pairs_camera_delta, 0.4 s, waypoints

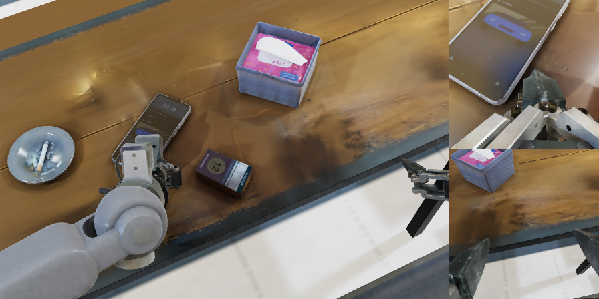R 308 6 802, -23 -32 92, 95 -29 13, 85. L -116 22 998, 2 -26 96, 100 -4 -3, 0. Camera 868, -5 -52 -85

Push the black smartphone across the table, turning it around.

R: position x=+0 y=+0 z=+0 rotation rx=+0.0 ry=+0.0 rz=+0.1 grip=+1 | L: position x=-26 y=-7 z=+6 rotation rx=+0.0 ry=-0.1 rz=+0.0
